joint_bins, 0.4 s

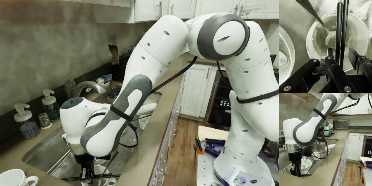R joints 17 30 9 -113 -3 141 0, 543 275 -98, -5 4 -100, -48 88 6, 33. Camera 232 539 479, 32 -82 -47, -93 -36 0

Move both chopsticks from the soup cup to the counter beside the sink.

129 128 127 128 127 128 129 87
